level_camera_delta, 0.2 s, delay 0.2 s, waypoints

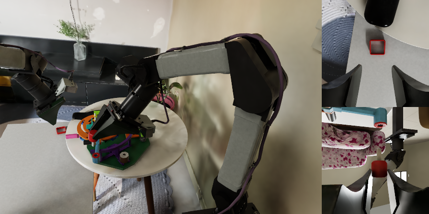R -125 401 460, -56 76 -31, 49 1 -87, 24. L -345 535 683, 44 87 23, 44 1 -90, 51. Camera 560, 6 55 83, 99 -11 0

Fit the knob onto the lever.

R500508498499500499476 L501500500500499500501
